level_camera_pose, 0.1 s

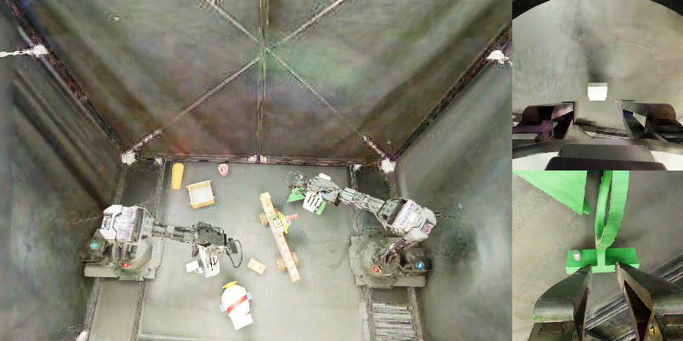R 272 1167 441, 21 97 13, 50 -22 84, 21. L -210 1190 189, -48 86 -17, 33 0 -94, 48. Camera 1244, 1 90 44, 100 -2 0
R568792360521597513550478584021 L447797297452586483533500406048

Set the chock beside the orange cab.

R568792360521597513550478584022 L447798297452586483534501406049
